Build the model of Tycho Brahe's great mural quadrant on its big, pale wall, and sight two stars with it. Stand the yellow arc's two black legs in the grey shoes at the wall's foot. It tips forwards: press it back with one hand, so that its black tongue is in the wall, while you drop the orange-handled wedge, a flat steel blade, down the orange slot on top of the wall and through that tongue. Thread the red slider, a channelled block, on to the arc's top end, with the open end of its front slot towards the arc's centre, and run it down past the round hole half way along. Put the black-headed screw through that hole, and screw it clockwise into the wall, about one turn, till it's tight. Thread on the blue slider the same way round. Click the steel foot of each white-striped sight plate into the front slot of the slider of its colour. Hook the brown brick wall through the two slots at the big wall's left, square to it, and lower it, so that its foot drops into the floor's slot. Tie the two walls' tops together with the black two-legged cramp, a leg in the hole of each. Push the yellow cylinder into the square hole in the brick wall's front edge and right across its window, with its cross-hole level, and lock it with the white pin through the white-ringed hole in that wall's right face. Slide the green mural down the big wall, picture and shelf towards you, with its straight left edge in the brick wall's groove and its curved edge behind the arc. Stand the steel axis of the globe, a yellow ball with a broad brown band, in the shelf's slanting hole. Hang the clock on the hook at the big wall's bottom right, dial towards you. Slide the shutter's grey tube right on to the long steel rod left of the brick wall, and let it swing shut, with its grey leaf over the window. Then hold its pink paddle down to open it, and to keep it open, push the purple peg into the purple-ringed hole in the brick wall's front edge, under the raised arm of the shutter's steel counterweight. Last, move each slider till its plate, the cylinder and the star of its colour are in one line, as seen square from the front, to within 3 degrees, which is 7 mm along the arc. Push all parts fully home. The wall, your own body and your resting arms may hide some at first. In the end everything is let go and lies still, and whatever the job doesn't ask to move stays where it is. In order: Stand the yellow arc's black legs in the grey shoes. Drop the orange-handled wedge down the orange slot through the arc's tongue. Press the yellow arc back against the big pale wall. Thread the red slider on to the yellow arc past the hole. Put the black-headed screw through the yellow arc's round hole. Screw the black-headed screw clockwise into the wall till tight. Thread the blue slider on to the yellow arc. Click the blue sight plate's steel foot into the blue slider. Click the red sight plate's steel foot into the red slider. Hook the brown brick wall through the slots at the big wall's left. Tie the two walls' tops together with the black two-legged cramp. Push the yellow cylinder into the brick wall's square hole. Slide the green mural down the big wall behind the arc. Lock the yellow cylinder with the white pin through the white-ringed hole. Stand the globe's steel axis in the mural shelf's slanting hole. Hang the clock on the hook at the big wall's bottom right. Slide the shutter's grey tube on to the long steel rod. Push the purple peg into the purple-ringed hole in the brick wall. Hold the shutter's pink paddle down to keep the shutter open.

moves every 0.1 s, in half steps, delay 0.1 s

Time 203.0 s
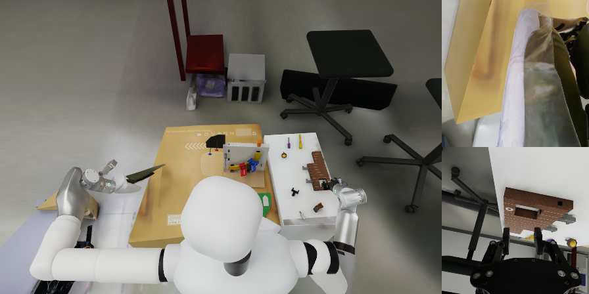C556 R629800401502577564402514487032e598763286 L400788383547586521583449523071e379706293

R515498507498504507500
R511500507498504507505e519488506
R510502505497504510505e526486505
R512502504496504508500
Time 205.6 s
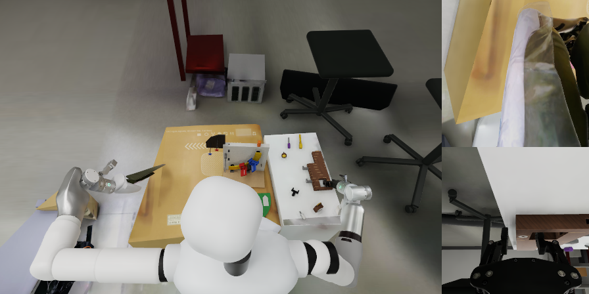C556 R634811408496580560400500494037e605760294 L400788383547586521583449523071e379706293

R499502503
R498502501500500500463
R496500501500500500463
R496500501500500500475
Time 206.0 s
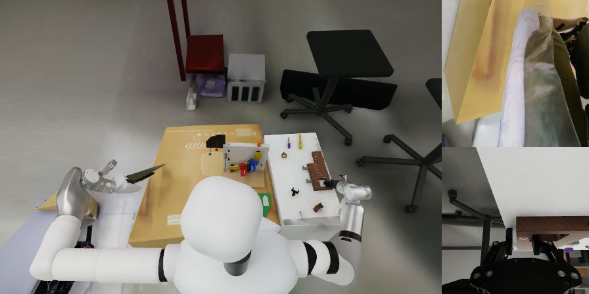C556 R634811408496580560400500494018e605760295 L400788383547586521583449523071e379706293

R496500501500500500483
R498500501500500500483
R498500501500498500483
hold
hold
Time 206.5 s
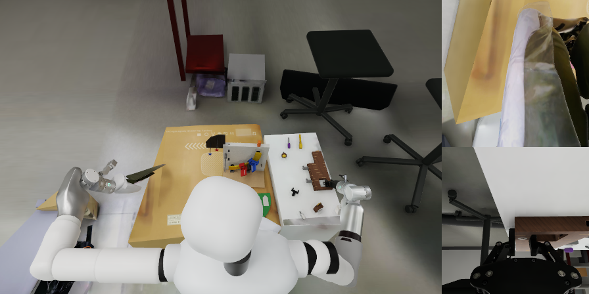C556 R633811408496580560400499494018e605760295 L400788383547586521583449523071e379706293

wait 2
R491474505496500501490
R485446510495500504490
R483432517498496501490
R487436516501492497490
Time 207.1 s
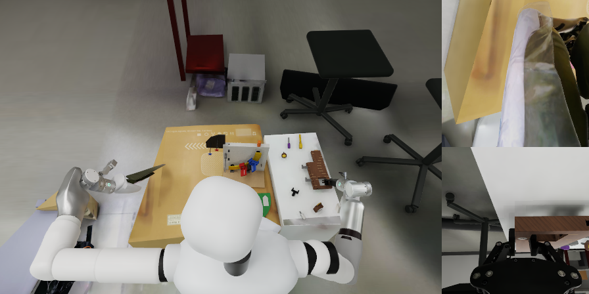C556 R631805408494582557400497493018e606759296 L400788383547586521583449523071e379706293

R485444510504486492490
R479448506506480487490e527480486
R473454502508474482490e531478474
R474460495509470478490
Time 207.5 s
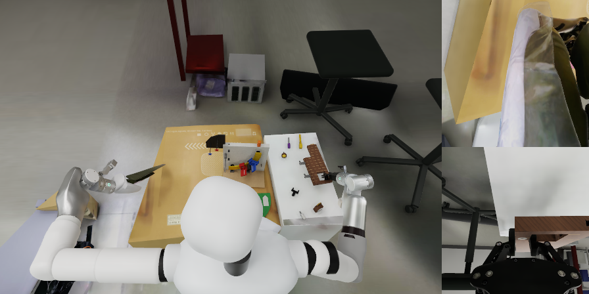C556 R626794410492580559402506479018e610756296 L400788383547586521583449523071e379706293

R474464493509470478490
R474466495509472479490
R474466495511472479490
R474464495511472479490
